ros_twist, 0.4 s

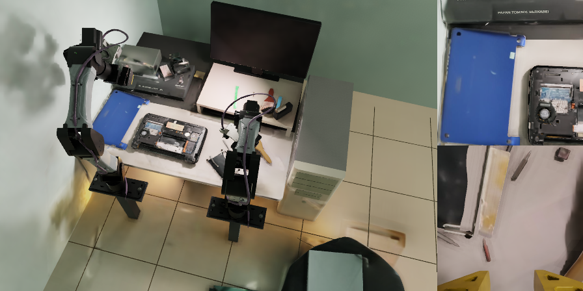R 209 -213 88, 9 3 -100, 90 -44 7, 25. L 275 276 306, 47 -1 -88, 1 -100 1, 94. Camera -473 -274 1284, 49 12 -86, 23 -97 0

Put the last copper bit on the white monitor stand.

right_twist: {linear: {x: -0.023, y: -0.029, z: -0.046}, angular: {x: 0.00, y: 0.04, z: 0.11}}
right_gripper: {position: 0.024}
left_twist: {linear: {x: 0.000, y: 0.000, z: 0.000}, angular: {x: 0.00, y: 0.00, z: 0.00}}
left_gripper: {position: 0.094}
